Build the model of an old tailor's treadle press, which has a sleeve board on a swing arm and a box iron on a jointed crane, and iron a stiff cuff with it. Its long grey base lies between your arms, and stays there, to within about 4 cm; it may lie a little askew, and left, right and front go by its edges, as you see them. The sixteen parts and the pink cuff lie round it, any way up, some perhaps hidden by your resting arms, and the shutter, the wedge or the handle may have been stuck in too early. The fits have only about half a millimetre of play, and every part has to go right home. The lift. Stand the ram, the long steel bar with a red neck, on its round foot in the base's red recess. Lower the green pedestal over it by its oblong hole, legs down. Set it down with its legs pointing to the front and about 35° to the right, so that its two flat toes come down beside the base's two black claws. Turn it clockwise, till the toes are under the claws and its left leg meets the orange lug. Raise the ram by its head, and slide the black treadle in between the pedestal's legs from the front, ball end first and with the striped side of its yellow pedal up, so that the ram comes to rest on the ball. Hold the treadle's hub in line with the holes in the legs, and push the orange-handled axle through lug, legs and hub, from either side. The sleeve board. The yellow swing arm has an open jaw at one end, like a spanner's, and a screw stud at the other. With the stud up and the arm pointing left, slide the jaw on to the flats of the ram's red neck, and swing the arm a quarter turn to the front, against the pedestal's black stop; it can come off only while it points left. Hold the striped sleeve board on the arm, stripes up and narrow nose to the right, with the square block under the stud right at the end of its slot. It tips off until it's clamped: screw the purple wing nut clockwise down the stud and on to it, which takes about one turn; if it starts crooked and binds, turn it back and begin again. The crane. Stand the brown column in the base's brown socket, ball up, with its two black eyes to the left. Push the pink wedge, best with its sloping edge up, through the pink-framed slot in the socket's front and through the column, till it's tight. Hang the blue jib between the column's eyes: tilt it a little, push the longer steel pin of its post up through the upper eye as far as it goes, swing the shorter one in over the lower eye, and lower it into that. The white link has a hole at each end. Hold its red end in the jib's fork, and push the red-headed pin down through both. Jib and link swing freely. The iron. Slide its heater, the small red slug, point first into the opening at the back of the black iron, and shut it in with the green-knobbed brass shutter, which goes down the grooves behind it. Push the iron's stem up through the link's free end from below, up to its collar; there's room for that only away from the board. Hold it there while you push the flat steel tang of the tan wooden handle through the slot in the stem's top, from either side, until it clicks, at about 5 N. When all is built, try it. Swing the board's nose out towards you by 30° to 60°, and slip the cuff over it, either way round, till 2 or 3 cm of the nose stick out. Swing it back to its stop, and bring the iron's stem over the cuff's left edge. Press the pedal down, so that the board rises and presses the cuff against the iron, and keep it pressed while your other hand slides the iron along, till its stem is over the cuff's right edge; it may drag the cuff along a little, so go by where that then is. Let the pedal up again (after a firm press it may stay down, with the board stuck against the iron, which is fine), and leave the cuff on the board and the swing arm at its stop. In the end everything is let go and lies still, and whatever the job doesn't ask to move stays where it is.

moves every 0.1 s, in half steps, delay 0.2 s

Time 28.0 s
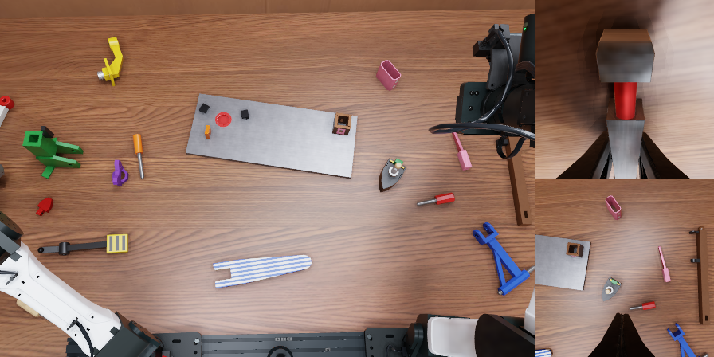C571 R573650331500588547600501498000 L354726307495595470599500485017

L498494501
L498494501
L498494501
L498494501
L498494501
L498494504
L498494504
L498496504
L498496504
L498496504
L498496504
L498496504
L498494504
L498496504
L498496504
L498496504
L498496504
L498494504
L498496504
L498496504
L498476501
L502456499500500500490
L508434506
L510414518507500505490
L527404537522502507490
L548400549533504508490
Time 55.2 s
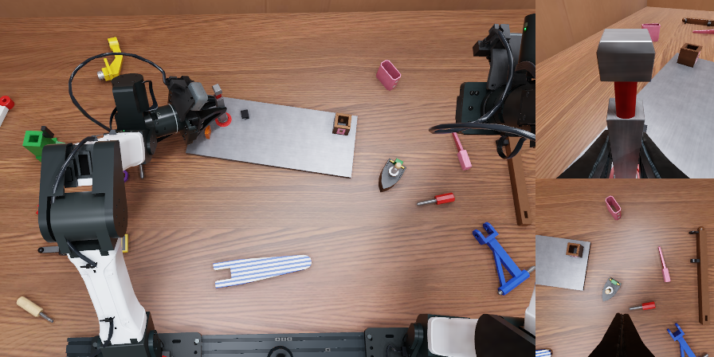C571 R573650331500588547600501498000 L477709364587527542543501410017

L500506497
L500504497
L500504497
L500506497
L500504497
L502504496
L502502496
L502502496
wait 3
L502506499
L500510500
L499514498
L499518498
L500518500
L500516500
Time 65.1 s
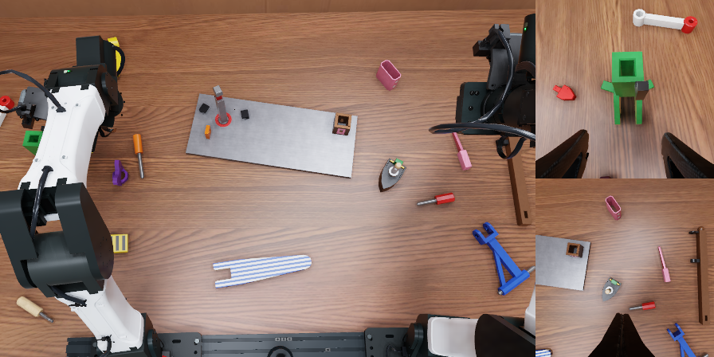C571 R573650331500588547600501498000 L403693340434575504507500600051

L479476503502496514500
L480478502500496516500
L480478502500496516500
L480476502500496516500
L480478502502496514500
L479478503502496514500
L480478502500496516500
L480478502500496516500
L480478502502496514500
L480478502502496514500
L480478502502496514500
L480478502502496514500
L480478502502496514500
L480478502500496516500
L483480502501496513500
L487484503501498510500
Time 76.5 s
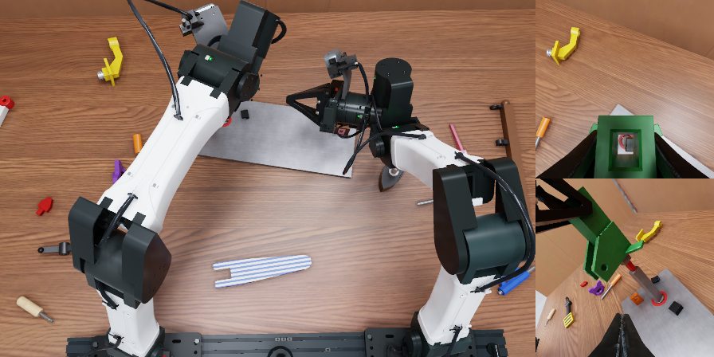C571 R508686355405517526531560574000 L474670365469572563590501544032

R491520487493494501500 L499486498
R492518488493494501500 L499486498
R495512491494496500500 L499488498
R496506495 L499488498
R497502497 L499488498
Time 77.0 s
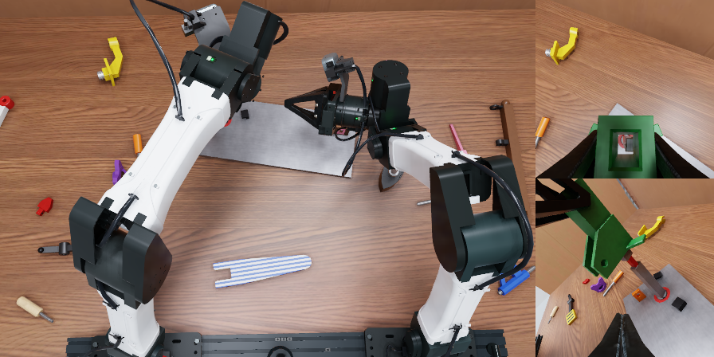C571 R507688354404517524529562573000 L475670365469572563590501543032

R497502497 L499488498
L499488498
L499488498
L499488498
L499488498
L499488498
L500488500
L500490500
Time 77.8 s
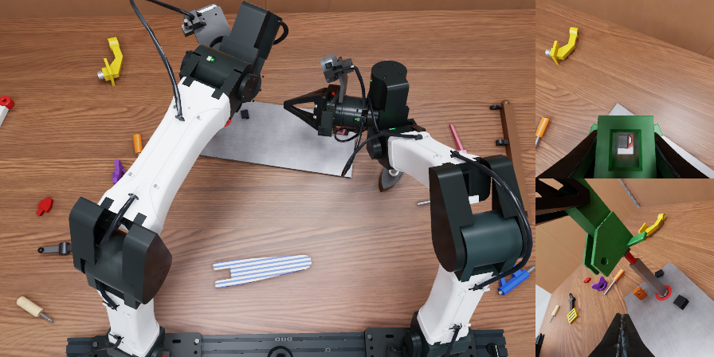C571 R506689353404517523529563572000 L475670365469572563590501543032

L500494500
L500496500
L500496500
L500496500
L500496500
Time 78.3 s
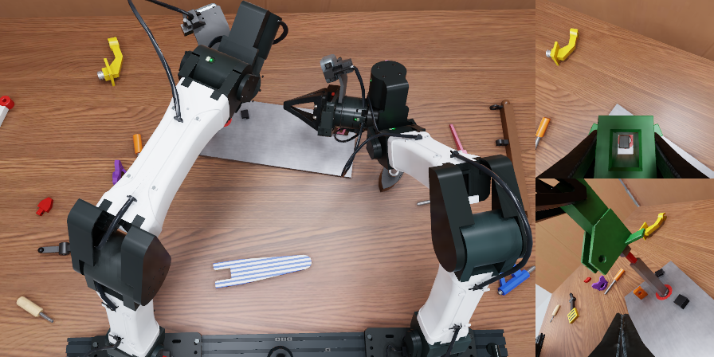C571 R506689353404517523529563572000 L475669364470571563590500543032

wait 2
L498512501
L500526500
L499524498
L499526498
L500524503
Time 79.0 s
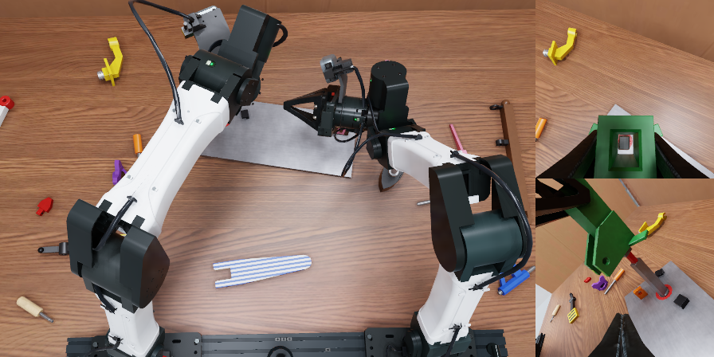C571 R506689353404517523529563572000 L475672364470571563590500543032

L498520501
L497518500
L498516501
L498516501
L498510501
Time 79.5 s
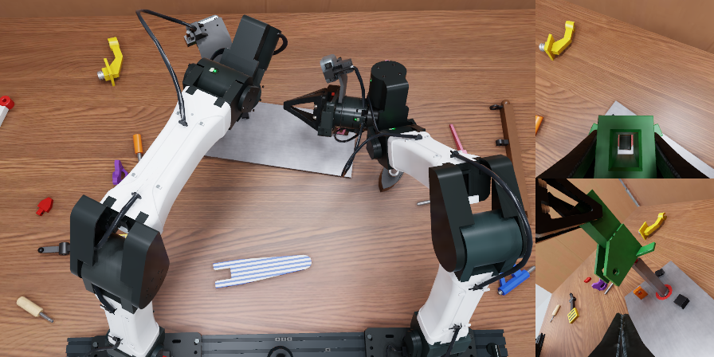C571 R506689353404517523529563572000 L475677364470571563590500543032

L498510501
L498512501
L498514501
L497508500
hold
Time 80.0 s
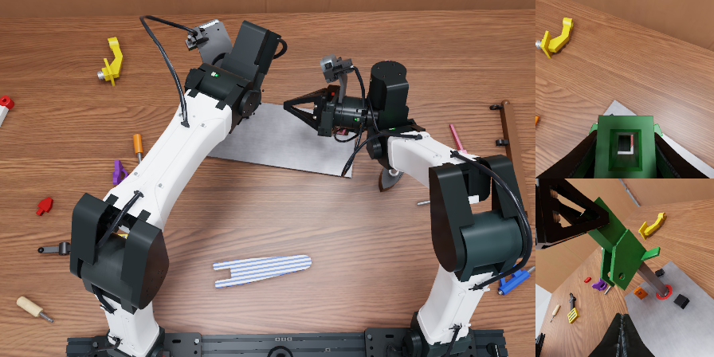C571 R506689353404517523529563572000 L475679364470571563590500543032

hold
hold
L500502503
L500504503
L498504501
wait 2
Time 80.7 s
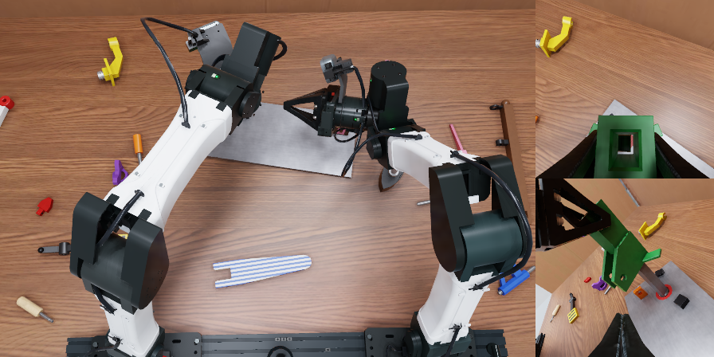C571 R506689353404517523529563572000 L475680365470571564590499543032

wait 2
L498504501
L498508501
L498510501
L500512500
L498514501
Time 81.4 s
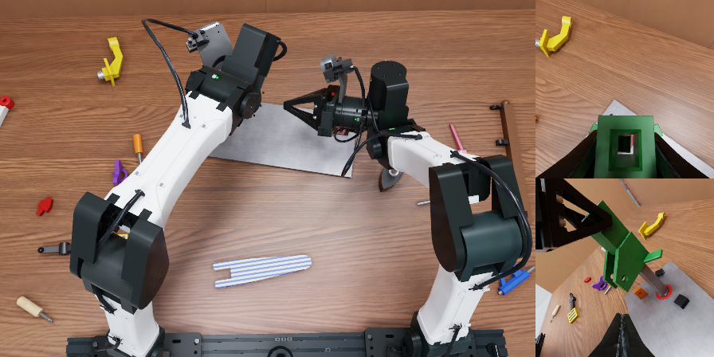C571 R506689353404517523529563572000 L475680365470571564590499543032

L500520500
L500520500
L500520500
L500520500
L500522500
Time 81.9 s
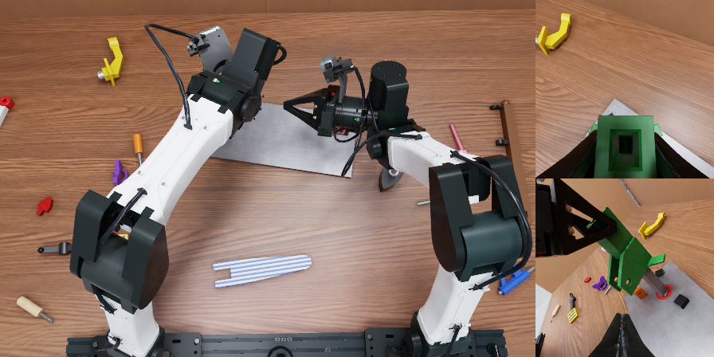C571 R506689353404517523529563572000 L475683365470571564590499543032

L500522500
L501522502
L501522502
L500524500
L500528500
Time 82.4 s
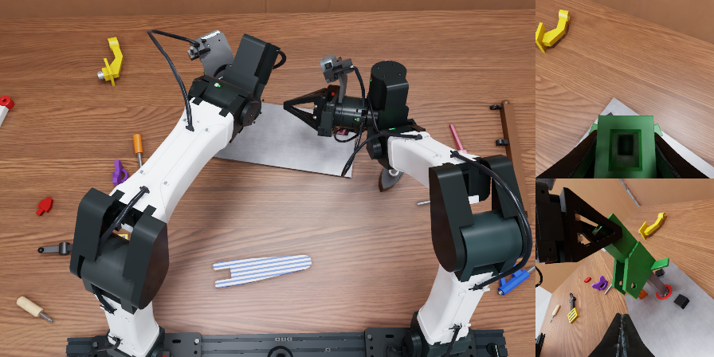C571 R506689353404517523529563572000 L475685365470570564590499543032

L500528500
L500528500
L502528499494500502490
L500530497494500502490
L502532499
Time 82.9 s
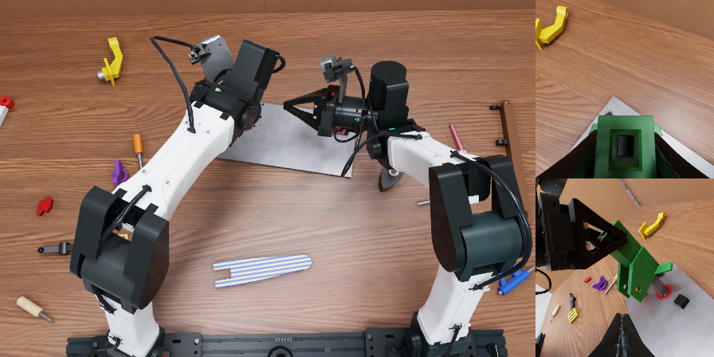C571 R506689353404517523529563572000 L475688364470570565590499543032

L502536499
L500536500
L500540500494500502490
L502542499494500502490
L502544499494500502490
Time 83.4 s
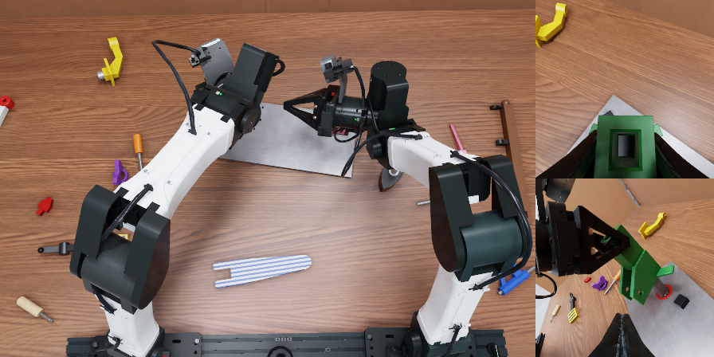C571 R506689353404517523529563572000 L475690364470570565590499543032

L500500500500500500490
L500500500
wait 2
L500508500496500498490
L500514500492500499490
L500518500489500499490
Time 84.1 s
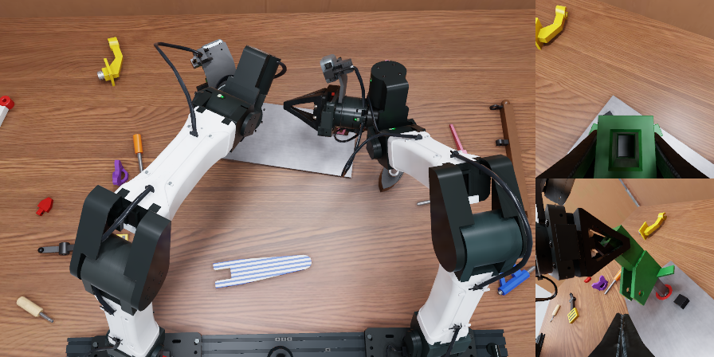C571 R506689353404517523529563572000 L475690364469569566590499543032

L503522503490500498490
L502526506493500498490
L502530506493500498490
L502536506493500498490
L501542504493500498490
L501546504493500498490
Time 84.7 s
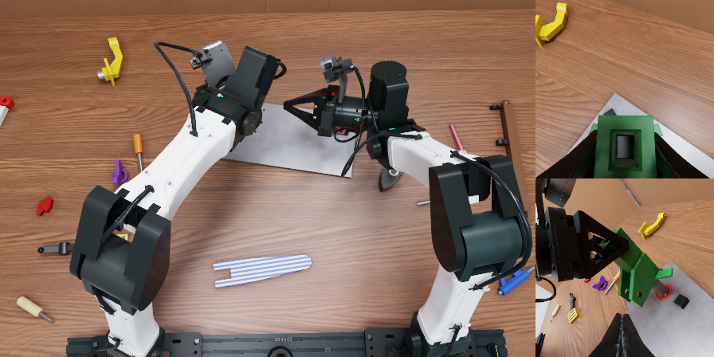C571 R506689353404517523529563572000 L475690363469570565590500543032

L501554502492500499490
L500558500489500499490
L500562500489500499490
L499568498489500499490
L500500500500500500490
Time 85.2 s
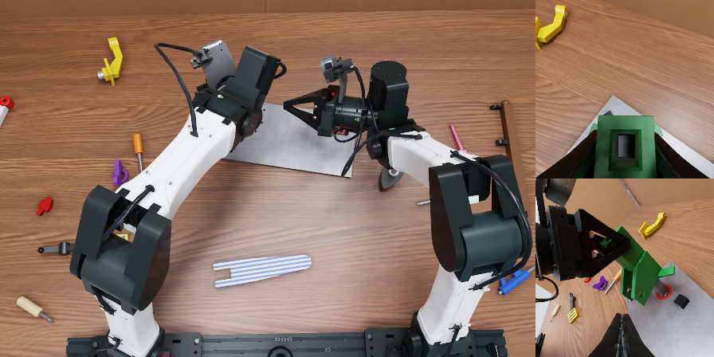C571 R506689353404517523529563572000 L475690364469569566590499543032

hold
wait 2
L500508500496500498490
L500514500492498499490
L502520499486498499490
L503522503490498498490
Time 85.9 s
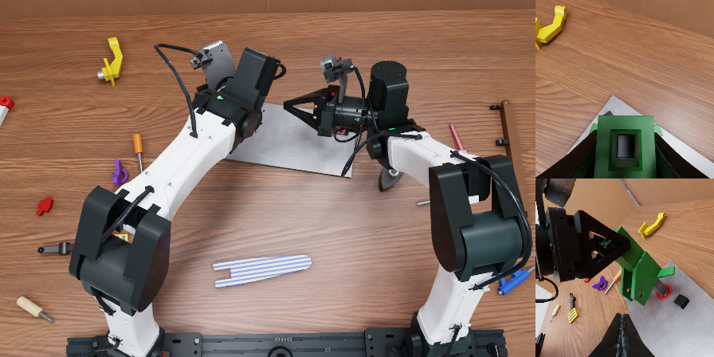C571 R506689353404517523529563572000 L475691363469569565590500543032

L500500500500500500490
L500500500
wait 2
L501504504
L501508510496500498490
L501508510
L501510510
L501512510
L501512510
L501512510
L501512510
L501512510
L502510509
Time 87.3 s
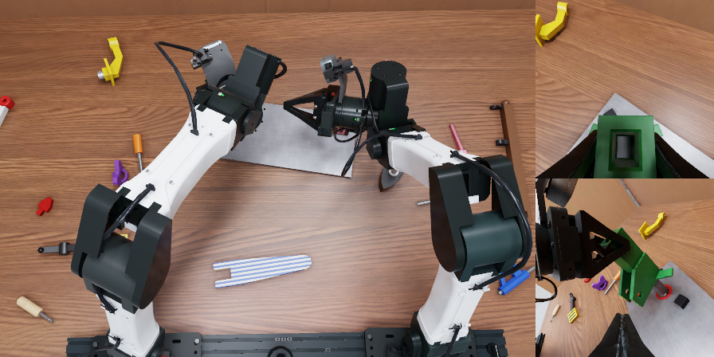C571 R506689353404517523529563572000 L475691364469570564590500544032

L502510506
L500508503
L501508502
L501508502
L501508502
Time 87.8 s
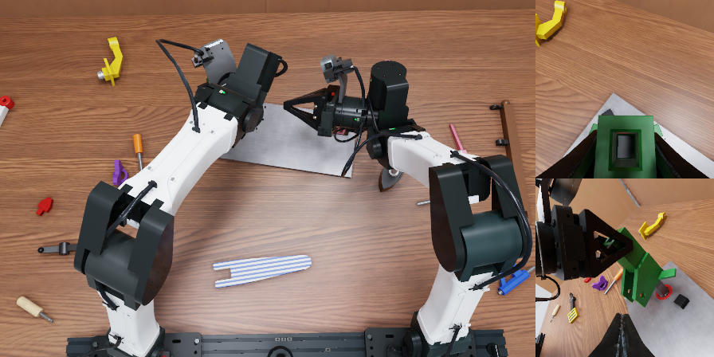C571 R506689353404517523529563572000 L475691365469571564590500543032

L501506502
L501506502
L501506502
L501506502
L500506503
L501506502
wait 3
L502506499
L499510496497500500490
L498516494494500500490
L498518491494500500490
L499524493
L499528493
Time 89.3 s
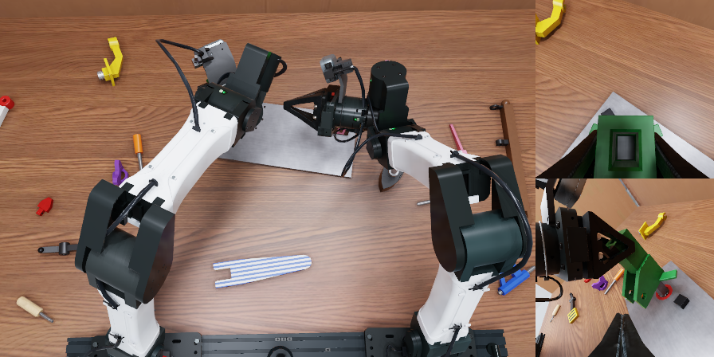C571 R506689353404517523529563572000 L475692365469571563590501543032

L499530493
L499536490
L499540490
L498542489
L496542490
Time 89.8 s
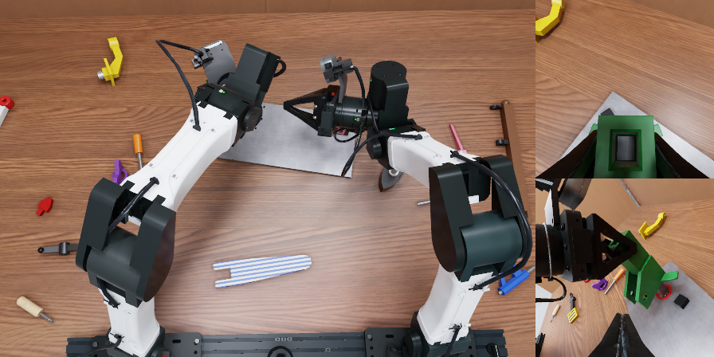C571 R506689353404517523529563572000 L475694365469572563590500544032

L496542490
L496540490
L496540490
L495542488
L497540487
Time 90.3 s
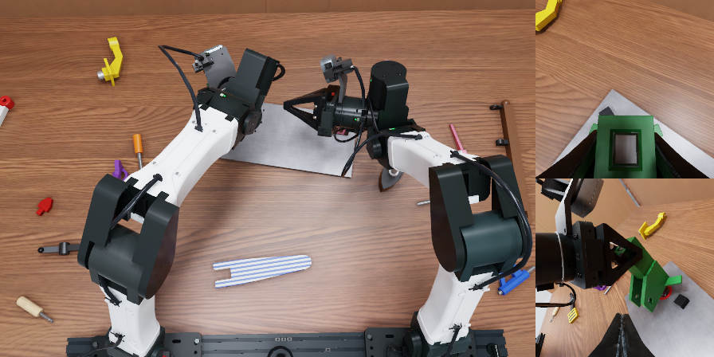C571 R506689353404517523529563572000 L475697365469572563590500543032

L498540489
L498540489
L495536488
L495532488
L496528490
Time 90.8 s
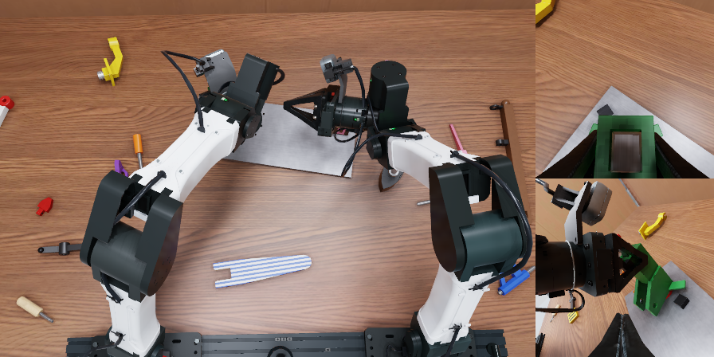C571 R506689353404517523529563572000 L475700365470572562590500543032

L496524490
L496522490
L496520490
L495520488
L496516490
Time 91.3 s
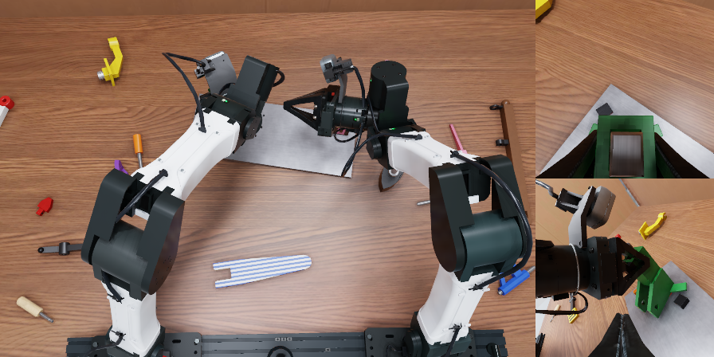C571 R506689353404517523529563572000 L475702365470572562590501543032

L496512490
L498512491
L498512491
L498512491
L496512490
L498512491
L498510491
L498510491
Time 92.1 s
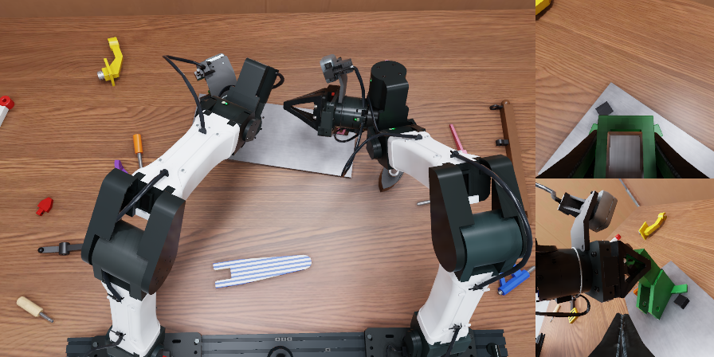C571 R506689353404517523529563572000 L475703365470572562590500543032

L498510491
L498510491
L498510491
L498508491
L496508493
L498508491
L498508491
L498508491
L496508493
L498508491
L499506496500508503490
L500504500503514503490
L500504500501520502490
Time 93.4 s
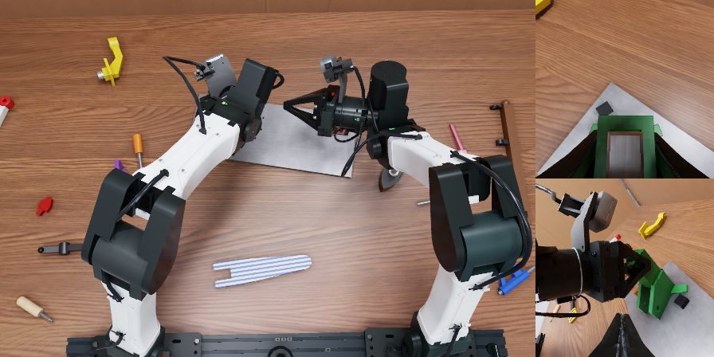C571 R506689353404517523529563572000 L475703365470572563590500544032

L502506499498524501490
L504506499496526501490
L503506500496528501490
L501506502496528501490
L503506500496530501490
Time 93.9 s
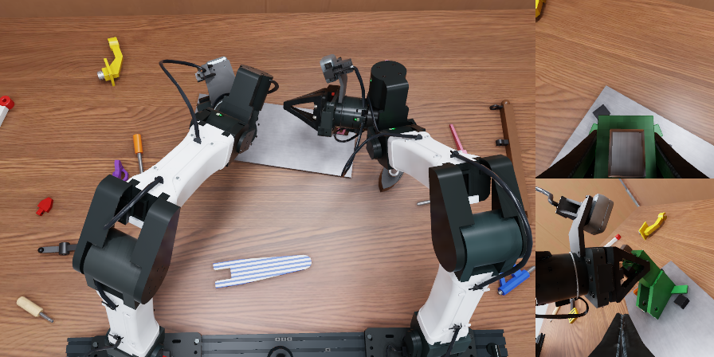C571 R506689353404517523529563572000 L475703364476569568594500533032

L503506500496530501490
L503506500496530501490
L501506502494530502490
L506506500495534504490
L504504499495534504490
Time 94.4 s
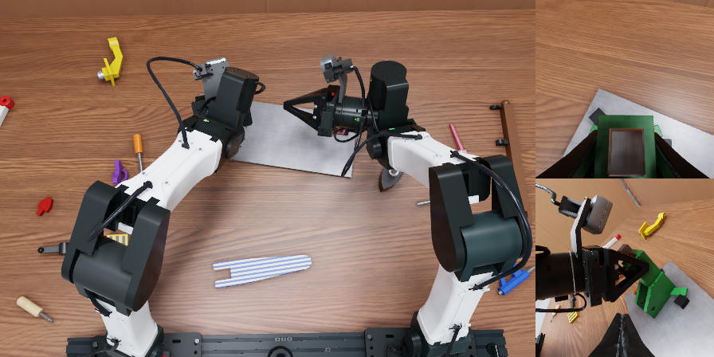C571 R506689353404517523529563572000 L475703365486569570598499520032

L504504499497534503490
L503504497497532503490
L503504497497532503490
L503504497497532503490
L503504497497532503490
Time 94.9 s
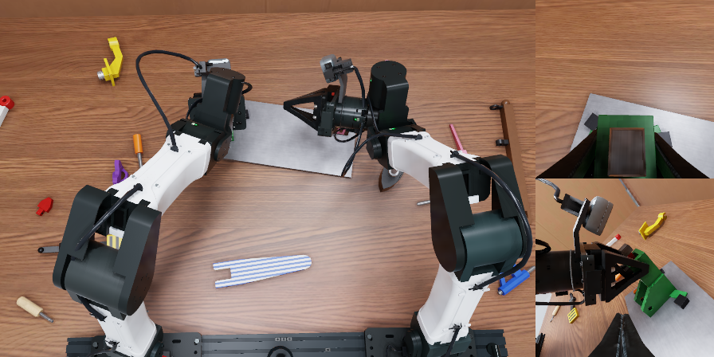C571 R506689353404517523529563572000 L475703365497570571600500504032

L503504497497532503490
L504504499497532503490
L506504498498532501490
L505504496498532501490
L505506496498524501490
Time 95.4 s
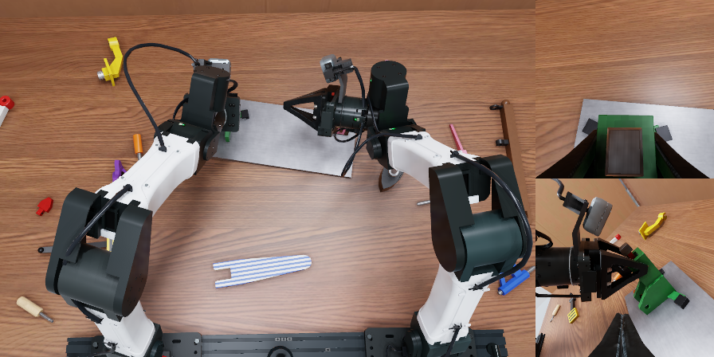C571 R506689353404517523529563572000 L475703365508570571599500488032

L506504498498518501490
L503504497498512501490
L500504497498510501490
L500504497498508501490
L500504497498508501490
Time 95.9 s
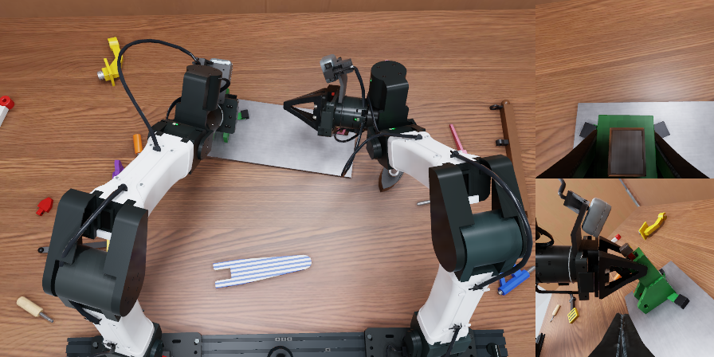C571 R506689353404517523529563572000 L476703365513570570598500482032

L500504497498508501490
L500504497498508501490
R517496501499506498500 L500504500498504501536
R533492501499510496500 L500502500498500501536
R552484499499520490500 L498502501498500501528
R572478501502530485500 L498496504
R588480500501538480500 L496488498
R594488498500540476500 L496478490
R572500501498532480500 L496474493
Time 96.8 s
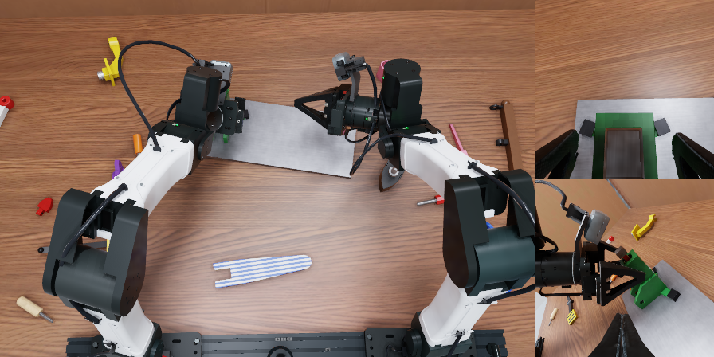C571 R513685353407522530537564568000 L476704364513572569598500481066

R574502496500532479500 L495456488506500498500
R581508490495534476500 L495436486510500496500
R574508491497530479500 L497434487512500495500
R579502490500532476500 L495416488512498495500
R584508480495532473500 L493410483509498495500
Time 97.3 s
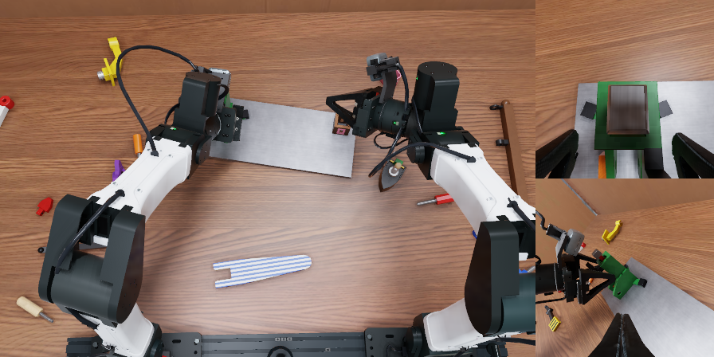C571 R528680352420535548559558556000 L474703360512574566598501481066

R574512481493528477500 L495414488510498496500
R573508484496528474500 L492394494513492494500
R574512478492528473500 L486386493509488492500
R574508478493526474500 L484374500512486489500
R577498478496526471500 L478356506515478487500
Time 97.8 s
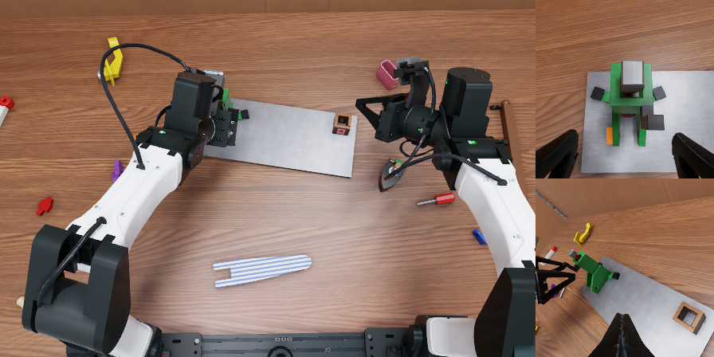C571 R541679347434549557574552542000 L472697352510579561599500483066

R578496474495528470500 L472360495512472487500
R575492479496524471500 L469374498512470487500
R578484477496526469500 L461382492511466485500
R583482470494526466500 L453388483507462483500
R571486475495522470500 L460400487508466485500
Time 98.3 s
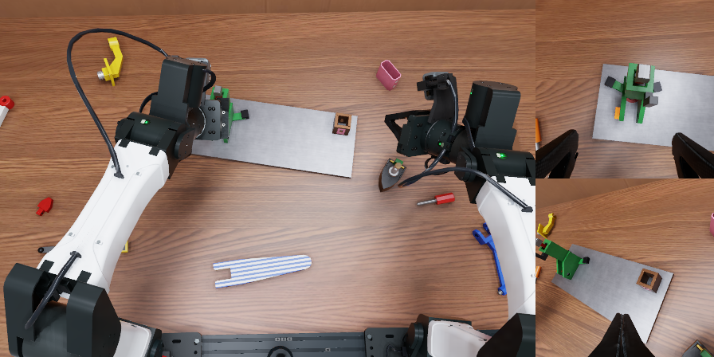C571 R552678340449561560586544528000 L469683348507580559600495495066

R573482474496522469500 L458406489511466485500
R577488464489522467500 L454416481508464485500
R570490468491520471500 L460426485508468488500
R572484466494518468500 L460426485509466486500
R572486455487520467500 L456432477507462486500
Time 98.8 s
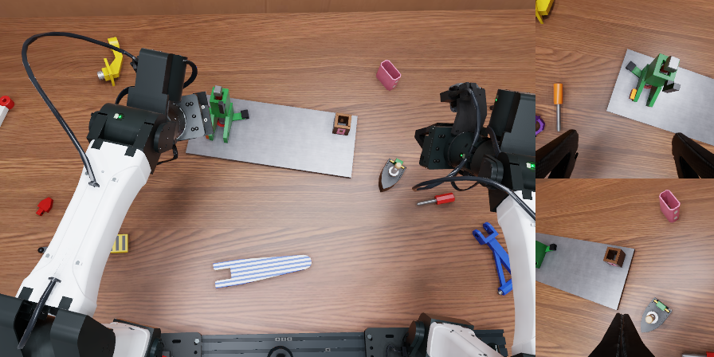C571 R565675331470575559595529512000 L460675341499585552598489519066

R564488460488518471500 L459436480508468488500
R566484463488516468500 L456440480509464486500
R568488453482518468500 L451446471507460486500
R565490456484516469500 L443456462502456485500
R559488464489514472500 L443462462502454485500
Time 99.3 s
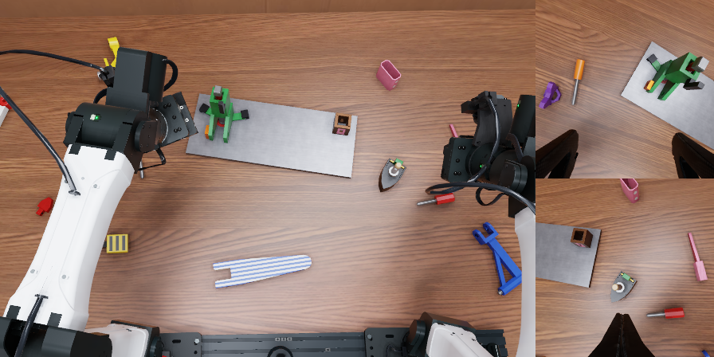C571 R574673323485584552599516502000 L453673335495589545592486537066

R549490473492510478500 L443472462501454483500
R541494477493508483500 L446484460498454483500
R531496486497506487500 L449498454497454481500
R522498492498504491500 L452510451494456481500
R517498495499504493500 L452520449494456481500
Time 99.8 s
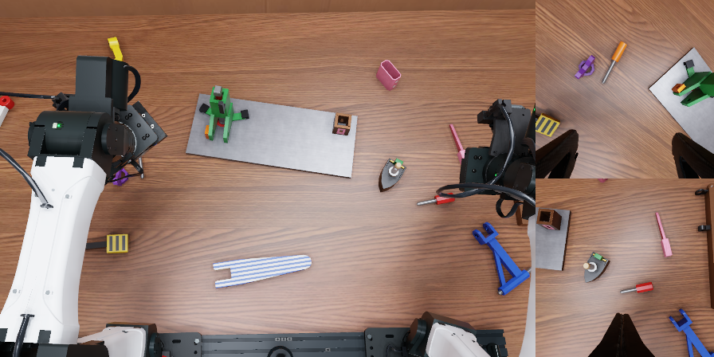C571 R581672316499589546600504496000 L440674325489593534573484567066

R514498495498504494500 L454522450493456483500
R514500495499504496500 L454526450493458483500
R513500497499504496500 L455530452493458483500
R513502497499504496500 L471514467499472487500
R513502497499504496500 L474516470498472489500
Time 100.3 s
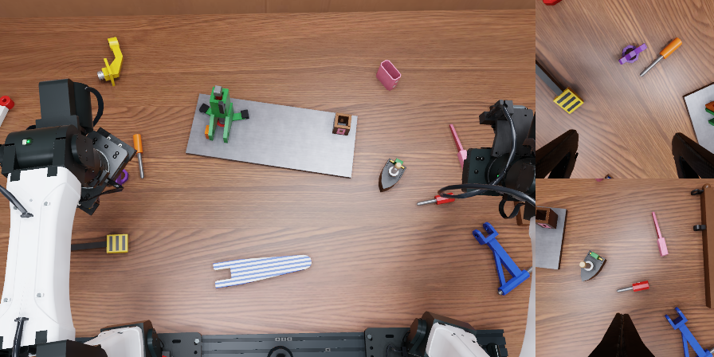C571 R582671316499589546600503496000 L428683314490598520548487587066

R513502497499504496500 L468520467498470489500
R513502497499504496500 L471516473499474490500
R513502497499504496500 L469522474499472490500
R513502497499504496500 L465528475499470490500
R510502496 L469526477498474491500
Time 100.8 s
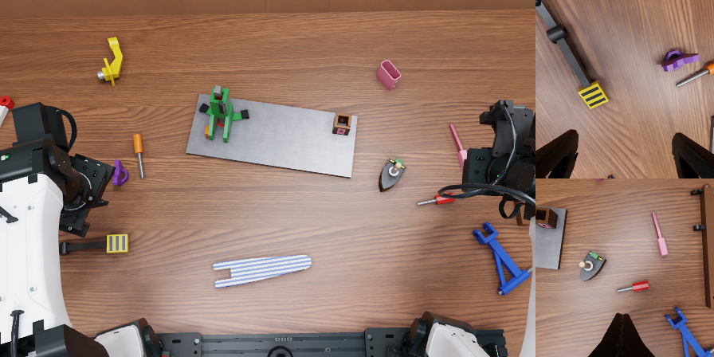C571 R582671316500589546600502496000 L422691306494599511530492595066

R506500498 L469532477496474490500
R504500499 L465540475495470488500
L470538478495474491500
L473534481495476491500
L475530487498478494500
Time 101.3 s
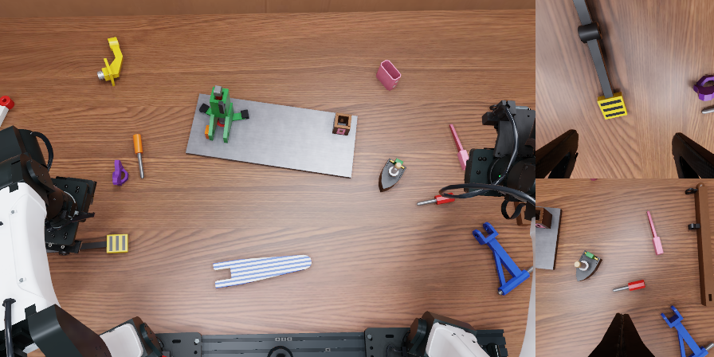C571 R583671316502589545600501494000 L415699299499600504511496599066

L473530487498478494500
L482518492499484496500
L483514496502488496500
L486512499503492497500
L486514499503492497500
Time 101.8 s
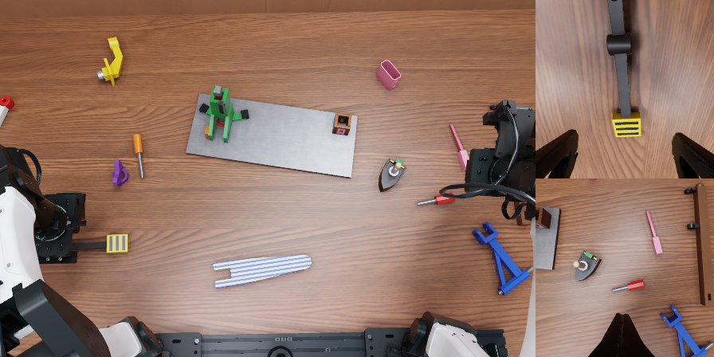C571 R583671316502589545600501494000 L411706294503600499498501600066

L489510499502494499500
L491504502
L490504504503496500500
L489508502503494500500
L487510501502494499500
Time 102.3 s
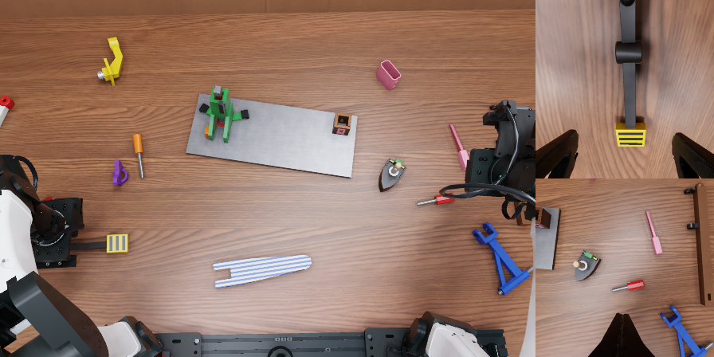C571 R583671316502589545600501494000 L410709293504600498494503600066

L489506502
L491500505
L492496507
L492496507
L492496507
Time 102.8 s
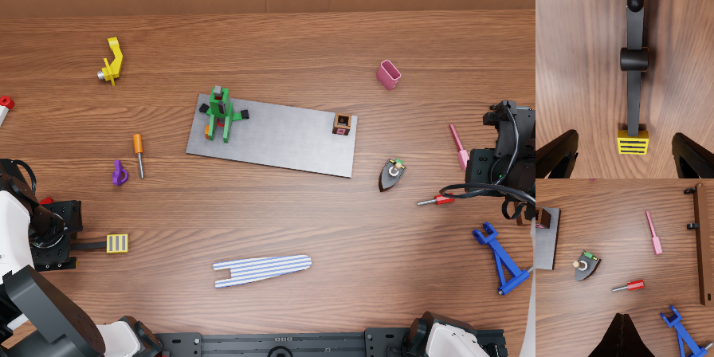C571 R583671316502589545600501494000 L409711292505600496492504600066

L492496507
L494496508
L494496508
L495496507
L495496507
L495496507
L497496505
L497496505
L497496505
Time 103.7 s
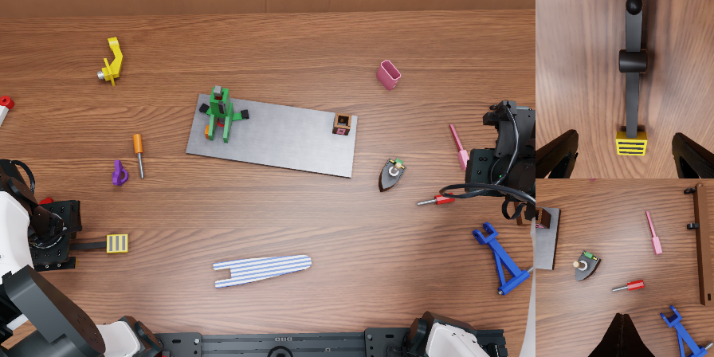C571 R583671316502589545600501494000 L408712292505600497492503600066

L495496504
L495496504
L495496504
L497496505
L497496505
L497496505
L497496505
L497496505
L497496505
L497496505
L498496504
L498496504
L500516503503500500479
L501534504503500500479
L509536495499500498490
L517542483493500495500
L514540485496500495500
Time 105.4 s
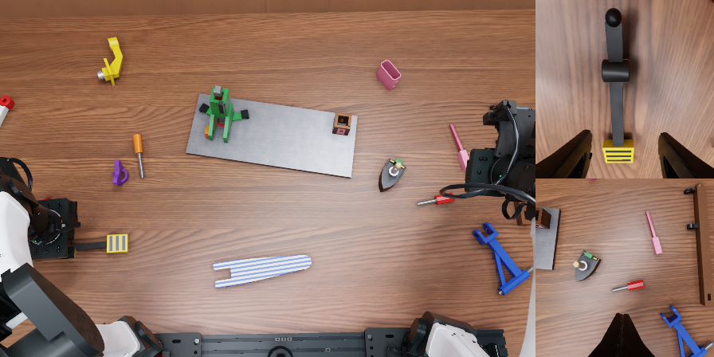C571 R583671316502589545600501494000 L407714295503600501491499600046

L512538487496498495500
L515536484493498495500
L515530484493500495500
L514528482493500495500
L512526484495500497500
